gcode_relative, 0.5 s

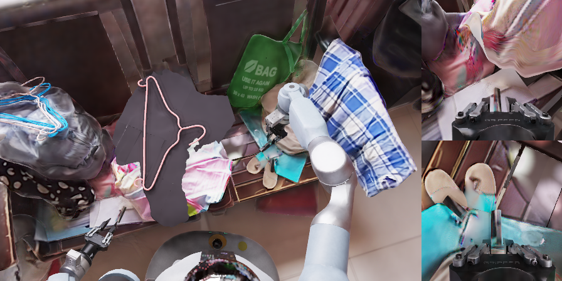R 553 -199 16, -24 8 -97, 72 68 -12, 21. L 180 395 60, 74 -26 -62, -33 -95 1, 27. Camera 132 20 1319, 30 2 -95, 7 -100 0

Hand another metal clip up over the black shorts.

T1 G91 G1 X-0.5 Y0.4 Z9.4 A0.0 B0.0 C0.0 S8.3
T2 G91 G1 X-11.2 Y6.3 Z51.8 A-0.1 B0.0 C0.0 S27.1
